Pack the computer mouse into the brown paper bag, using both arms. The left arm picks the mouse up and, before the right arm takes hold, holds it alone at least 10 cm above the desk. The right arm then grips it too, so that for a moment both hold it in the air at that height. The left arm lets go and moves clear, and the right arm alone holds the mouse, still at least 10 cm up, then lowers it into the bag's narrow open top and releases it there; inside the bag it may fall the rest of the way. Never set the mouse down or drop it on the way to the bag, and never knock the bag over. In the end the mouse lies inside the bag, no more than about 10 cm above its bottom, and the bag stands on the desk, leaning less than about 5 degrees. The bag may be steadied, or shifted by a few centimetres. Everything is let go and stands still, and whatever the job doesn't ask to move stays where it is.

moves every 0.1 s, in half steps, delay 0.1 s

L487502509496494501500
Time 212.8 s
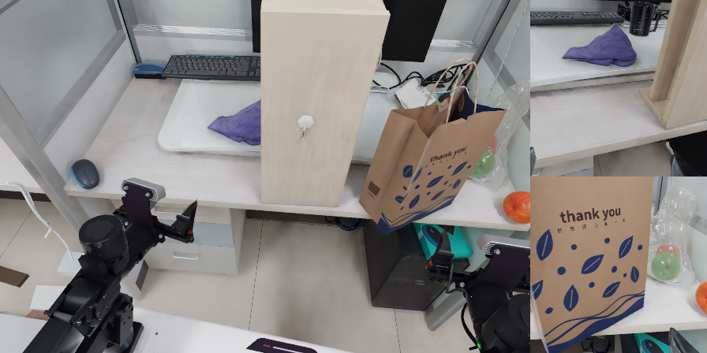C548 R592630335519507598598501481084 L455636361539518590592493462084

L475502517492488502500
L444498538488474502500
L421496555486464503500
L403500567482456504500
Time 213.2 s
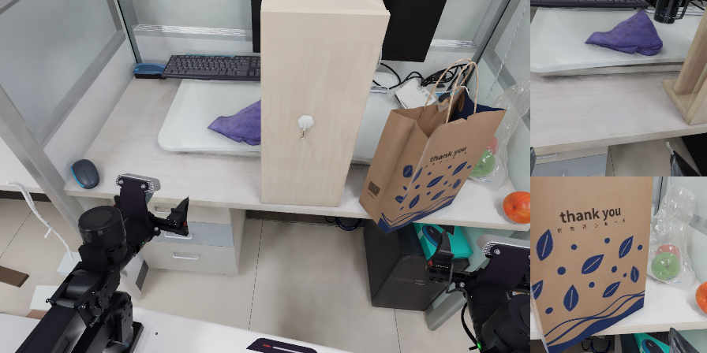C548 R592630335519507598598501481084 L447640366527528592596492475084

L397502574482454504500
L389508578482452504500
L383514579482450504500
L379522578480450504500
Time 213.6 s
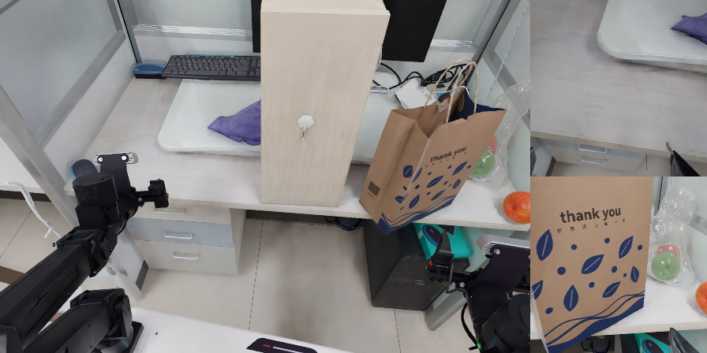C548 R592630335519507598598501481084 L427644379498545589600493506084

L375530576480450504500
L373542569480450504500
L370550563480450504500
L385546548482458504500
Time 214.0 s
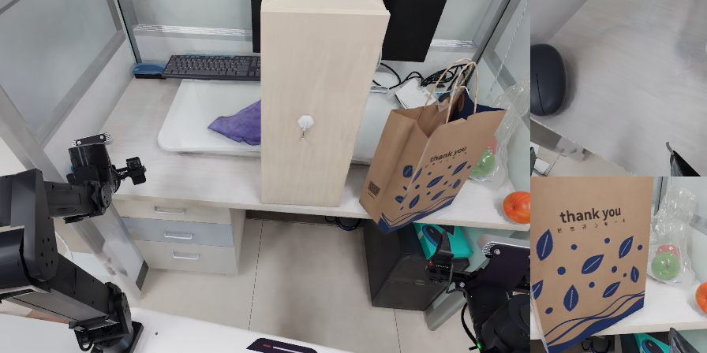C548 R592630335519507598598501481084 L403653393470559575592499538084

L403542536486464503500
L435530521490476502500
L457522509492484502500
L478506502496490501500
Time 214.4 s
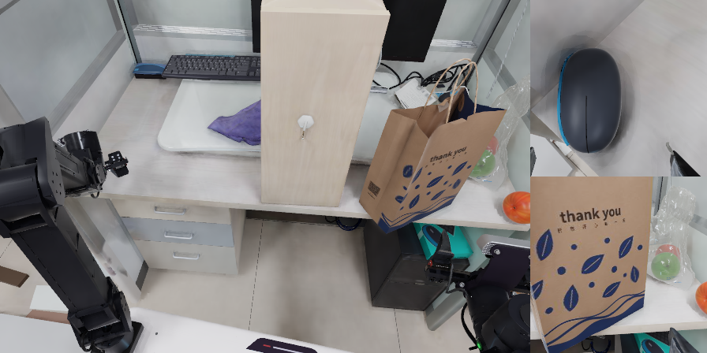C548 R592630335519507598598501481084 L387662400455565561583505556084

L490500500
L496498499
hold
hold
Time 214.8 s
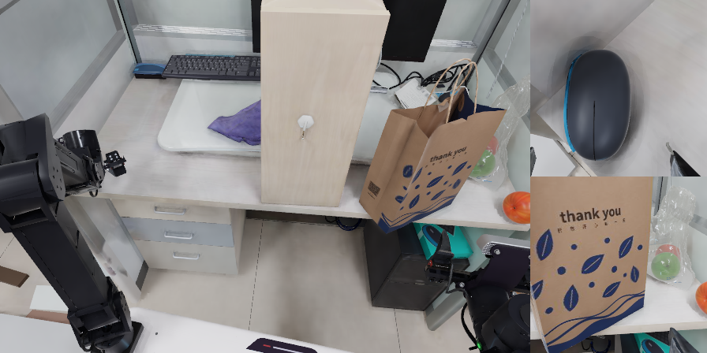C548 R592630335519507598598501481084 L385662400453566559581505558084

L498498498
hold
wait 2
L491506508
L483514516500502500500
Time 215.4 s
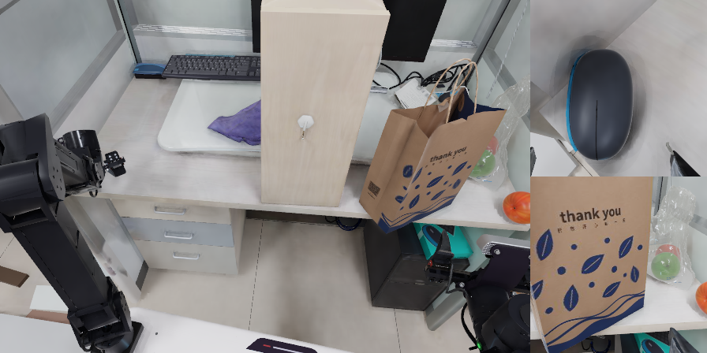C548 R592630335519507598598501481084 L385662400453566559581506559084

L471526528
L465532540502506500500
L467532539504506501500
L473530536
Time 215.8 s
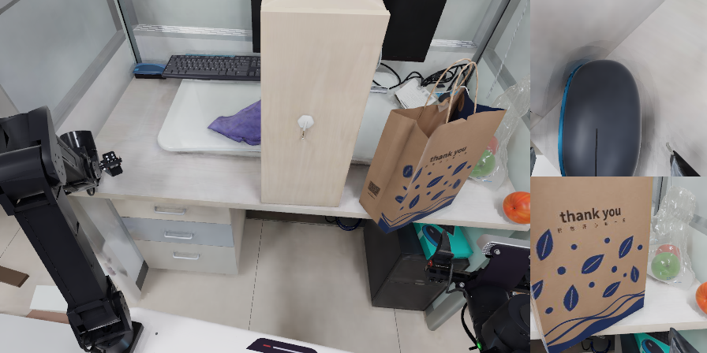C548 R592630335519507598598501481084 L379668405454567558581505558084

L483518528
L489510518
L494502511
L497500505
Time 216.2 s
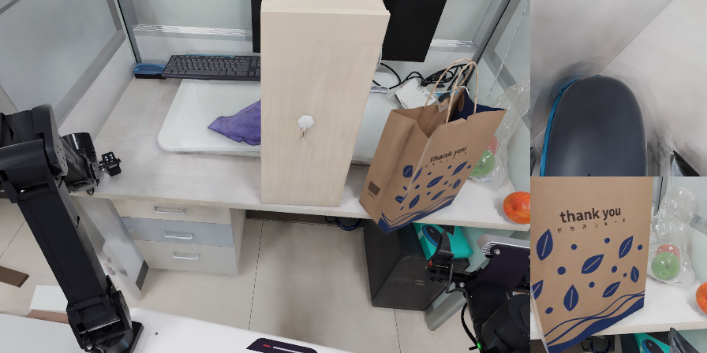C548 R592630335519507598598501481084 L376672409454566559582505558084

L499498504
hold
hold
hold
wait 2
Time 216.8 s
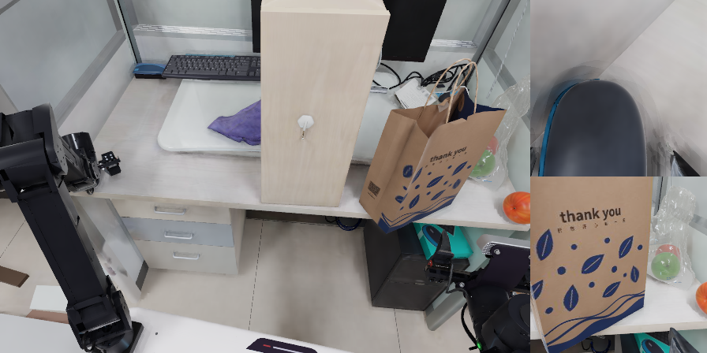C548 R592630335519507598598501481084 L376672410454565560582505557084

hold
R496498501499498496469 L500500500500500500460
R493498504498494490469 L500500498498500500460
R481494508496488480483 L500500498500500500460
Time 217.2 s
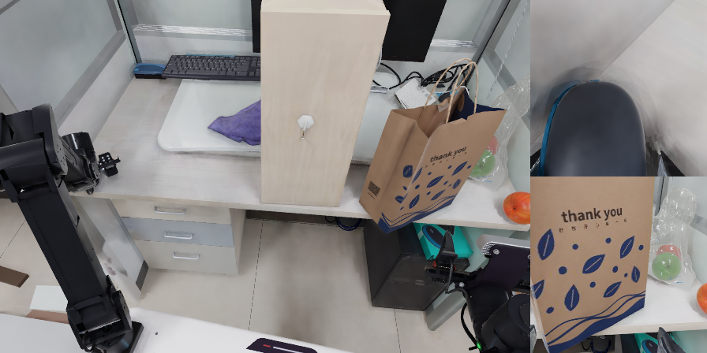C548 R591630335518507598598499482063 L376672410454565560582505557064

R471486510494482471500 L502500500500500500460
R458476515496472458500 L507484494496504501460
R451474518497466447500 L513468491494510501460
R441472520500460439500 L529428482491524506490
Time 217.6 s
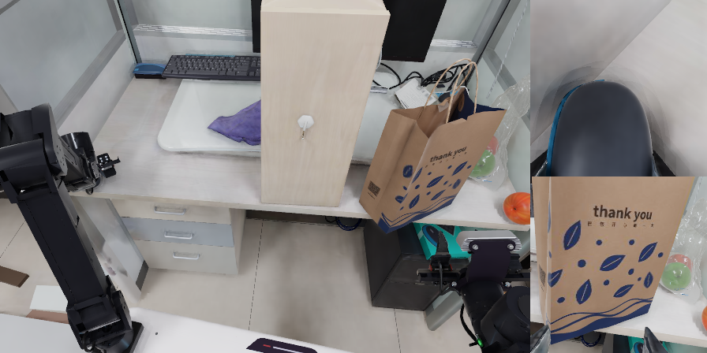C548 R586630337507510599598479495054 L377671409455566560583506555060

R435470519503456434500 L540396476487536509490
R432470518507454433500 L560390472484550513490
R432472518511454433500 L577400466481560516490
R432474516515454434500 L607430466477576519490
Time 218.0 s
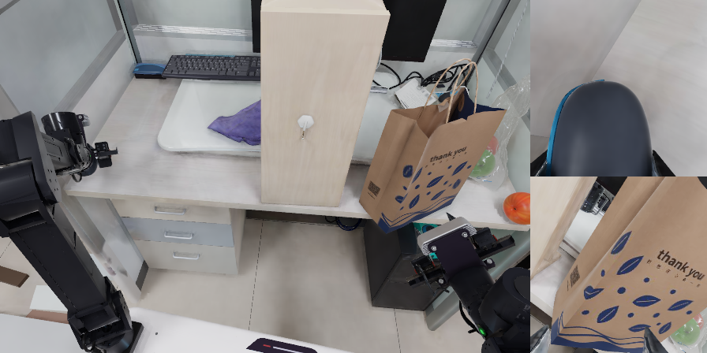C548 R574626341483514598579442521054 L385652404466568565593515533060

R431474514519454435500 L631452469478588523490
R431474512526452436500 L647472472480598524490
R431476512528452437500 L653482469481604526490
R431478510533452440500 L654484463485606526490
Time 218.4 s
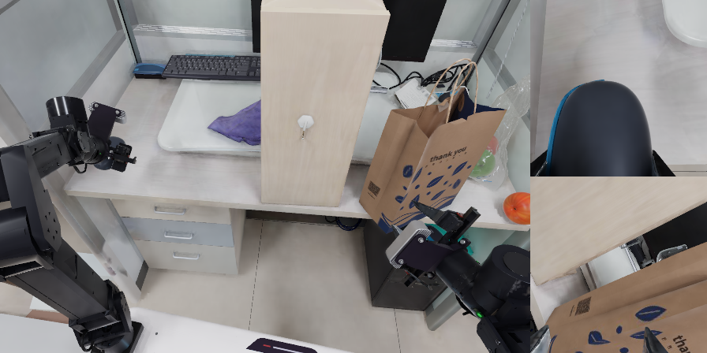C548 R561624344461516590541415533054 L409642399494574568593529476060

R432480508536452444500 L653480459489604525490
R431482504540452447500 L650476455497604523490
R431484502543452448500 L651476449500604520490
R433488501545450452500 L647474442504604518490
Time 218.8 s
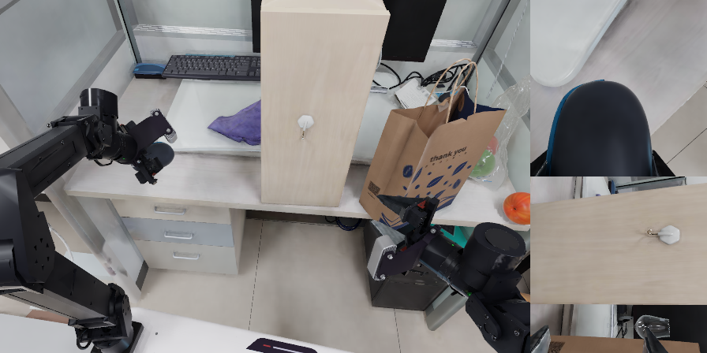C548 R548622345440517578499402521054 L438639392525579556552538423060

R433488499548450454500 L646472436507604515490
R434490495551450459500 L643472430510604510490
R435494493554452463500 L640470425512604508490
R443496491553456469500 L635470420515604503490
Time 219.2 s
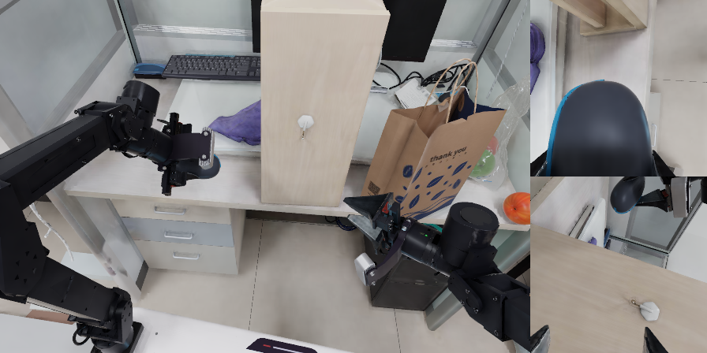C548 R535623345423518561469405489054 L466634381548580535489545411060

R447496490550460474500 L632470414514604499490
R455496489543464479500 L629468411516604497490
R463498489540468484500 L626468407517604493490
R469498490533474489500 L607472415514590491490
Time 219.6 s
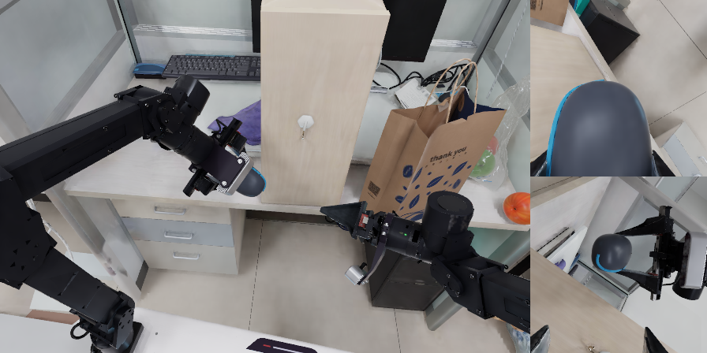C548 R526624344412517545461419456054 L491628366561579507438554443060

R476498493527480492500 L589476425511578492490
R482494493520486496500 L558480445505554495490
R489494496514490497500 L539486459501536496490
R493494497508494498500 L517492474497516496490
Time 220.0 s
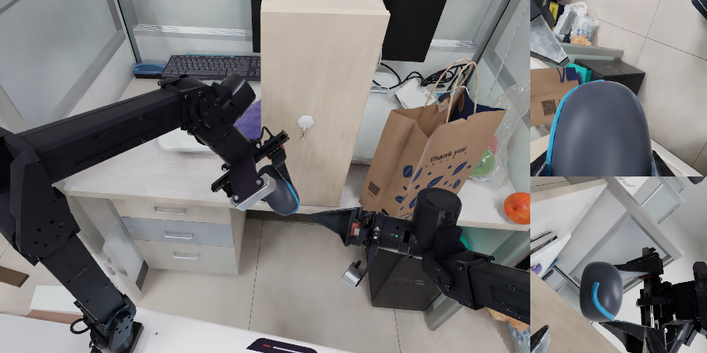C548 R522624342409516538463428442054 L506624355562577486422559480060

R495494497 L507494482495508497490
R497496496 L503494487495504497490
R500496498 L503494487495502497490
R500496498 L503494487493502497490
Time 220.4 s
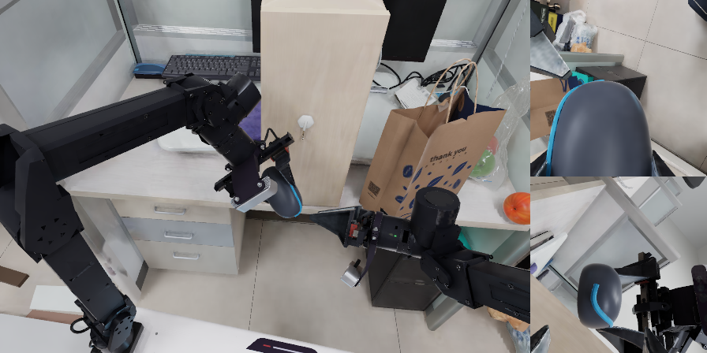C548 R521624342408516537463429440054 L508624354561577484421559484060

R498496498 L504494489493502497490
L502496489
L501498494
hold
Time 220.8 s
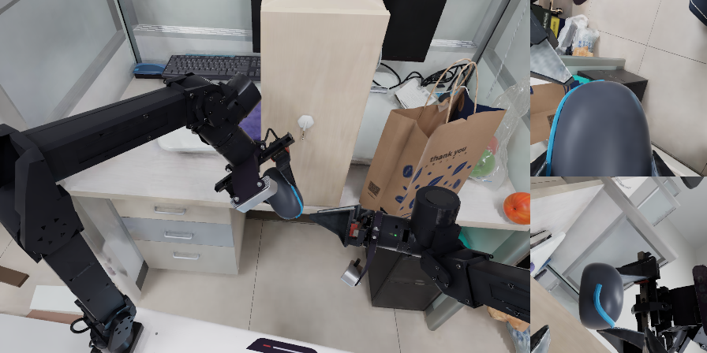C548 R521624342408515537464430439054 L508624353562576482422560483060

hold
hold
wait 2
R491500504498500502500
R481500508497502507500
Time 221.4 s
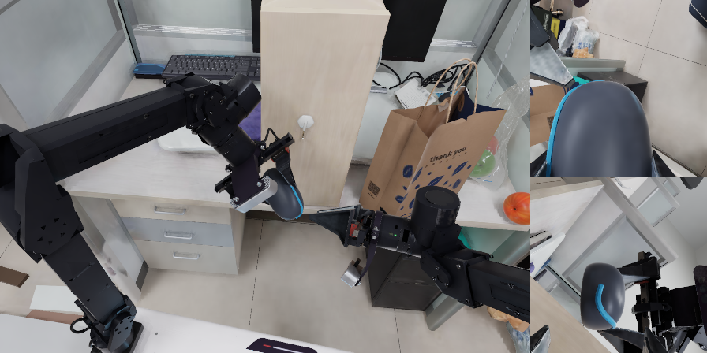C548 R521624342408515536464429439054 L508624353562576481422560483060

R463500520496506509500
R453498528496510511500
R455498528498510509500
R460496526499508506500
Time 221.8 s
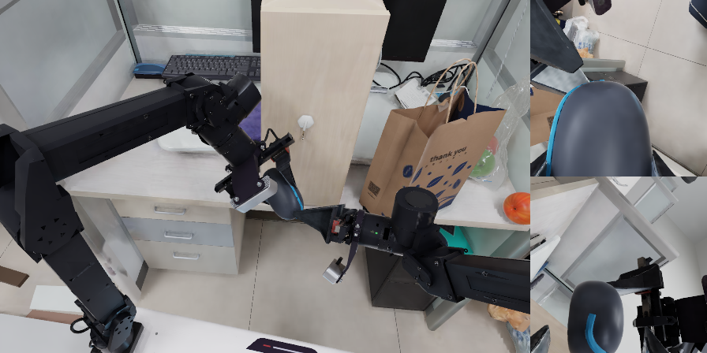C548 R513625345408513537466426441054 L508624353562576481422560483060

R473496520
R485498515
R496498509
R499498506
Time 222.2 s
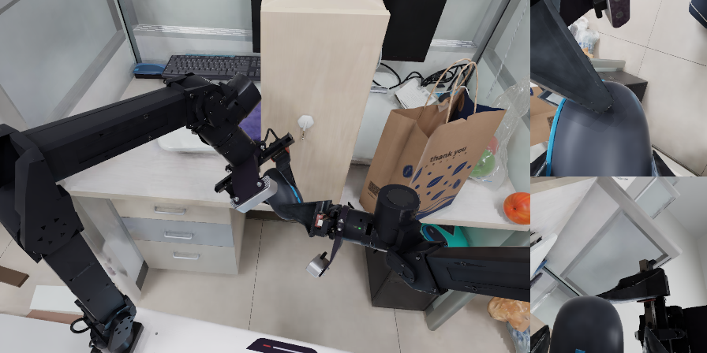C548 R508625347408511538466426442054 L508624353562576481422560483060

R501498504
R501498504
R501498504
R501498504
hold
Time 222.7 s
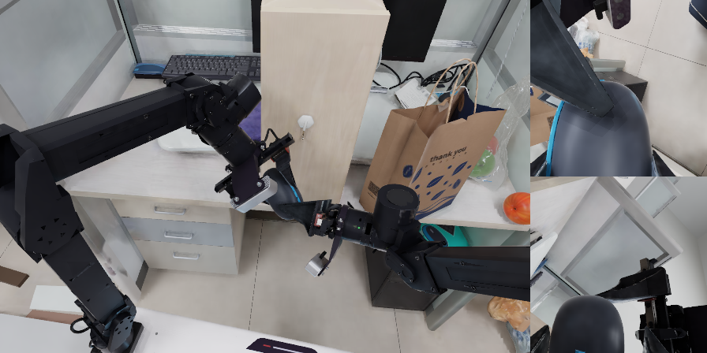C548 R508625348409511539466426442054 L508624353562576481422560483060

hold
hold
R500500502502500498460
R500500502502500498460
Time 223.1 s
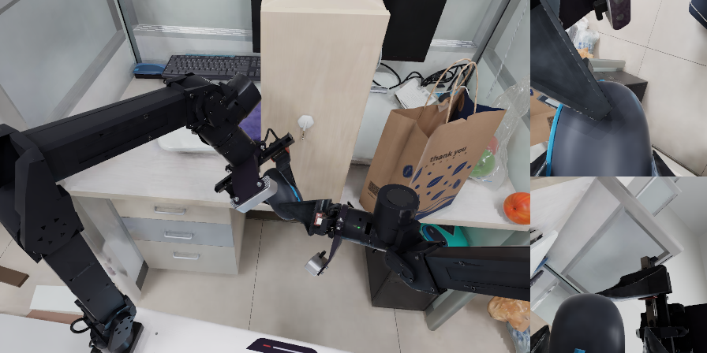C548 R508624348409511540466426442046 L508624353562576481422560483060

R500502502502500498462
R500500500502500500465
R500500500502500500465
R500500500502500500465
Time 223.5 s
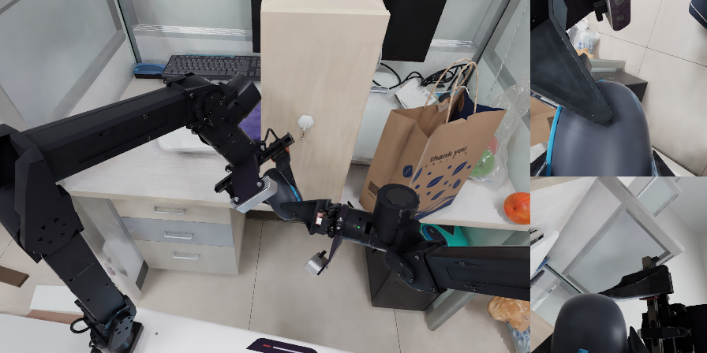C548 R508625348409511540466426443035 L508624353562576481422560483060

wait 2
L500500502502500500525
L500500502502500500525
L500500502500500500520
hold
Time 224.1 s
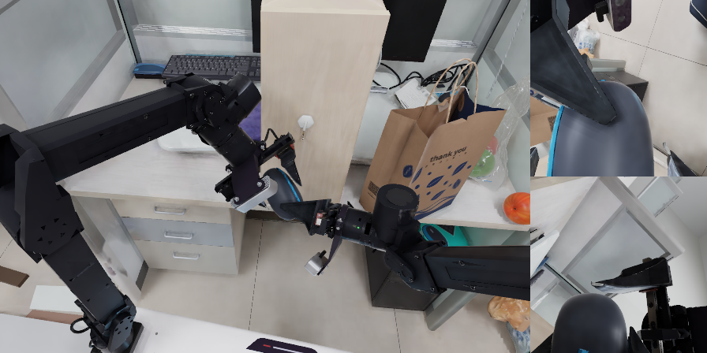C548 R508625348409511540465427442035 L508624353562576481422560483082

hold
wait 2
L491488498
L484476493
L471460489502494502500
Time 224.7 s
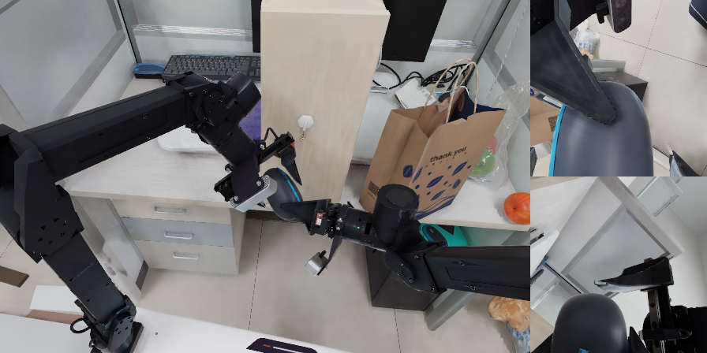C548 R508625348409511540465426442035 L507622352562576481422560483083

L465448487502490502500
R515494495496502501490 L465462499505466503500
R530490488492504502490 L469484510506442507500
R559482478479512506490 L484506522505418505500
